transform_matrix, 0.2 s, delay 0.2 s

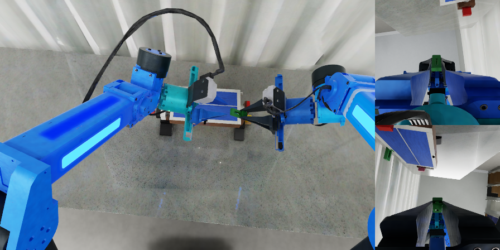R 383 -129 236, 10 90 -43, -99 5 -12, 15. L 385 -71 254, -2 -95 -32, 99 -6 13, 24. Camera 138 -2 750, 38 2 -92, 4 -100 0
right matrix: 0.085 -0.991 0.103 0.383 -0.441 0.055 0.896 -0.129 -0.893 -0.122 -0.433 0.236; gripper: 0.015
left matrix: 0.145 0.989 -0.015 0.385 0.316 -0.061 -0.947 -0.071 -0.937 0.132 -0.322 0.254; gripper: 0.024

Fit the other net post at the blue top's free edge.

right matrix: 0.085 -0.991 0.104 0.383 -0.442 0.056 0.895 -0.129 -0.893 -0.122 -0.433 0.236; gripper: 0.000
left matrix: 0.126 0.992 0.003 0.383 0.327 -0.039 -0.944 -0.079 -0.937 0.120 -0.329 0.250
